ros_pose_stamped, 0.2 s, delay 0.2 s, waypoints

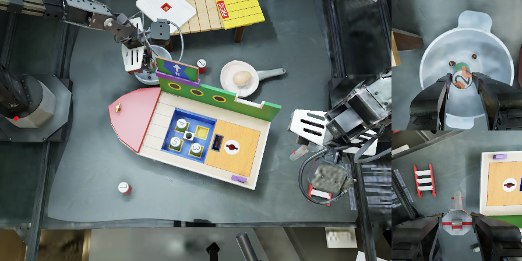R -154 -231 218, -1 0 -100, 33 94 -1, 38. L 136 148 47, 3 -35 -93, -100 -5 -1, 26. Camera -313 20 825, 30 -1 -95, 0 -100 1
right_pose: {position: {x: -0.1537, y: -0.2312, z: 0.2183}, orientation: {x: -0.166, y: -0.986, z: 0.003, w: 0.006}}
right_gripper: {position: 0.0378}
left_pose: {position: {x: 0.1357, y: 0.1479, z: 0.0472}, orientation: {x: 0.713, y: -0.678, z: 0.135, w: 0.121}}
left_gripper: {position: 0.0262}

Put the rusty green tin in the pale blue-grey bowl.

right_pose: {position: {x: -0.1544, y: -0.2317, z: 0.2181}, orientation: {x: -0.161, y: -0.987, z: 0.001, w: 0.001}}
right_gripper: {position: 0.0276}
left_pose: {position: {x: 0.1331, y: 0.1481, z: 0.0435}, orientation: {x: 0.713, y: -0.679, z: 0.130, w: 0.121}}
left_gripper: {position: 0.0158}
